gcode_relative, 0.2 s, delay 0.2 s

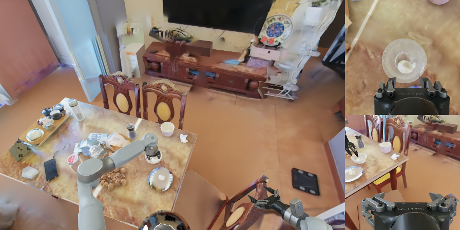R 299 -465 301, 75 31 -58, 38 -92 0, 102. L 624 79 91, 20 -4 -98, 7 -100 5, 55. Camera -50 -9 1263, 68 -4 -73, -4 -100 1

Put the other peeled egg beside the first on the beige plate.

T2 G91 G1 X3.9 Y1.6 Z-1.8 A-0.1 B0.2 C0.6 S55.7
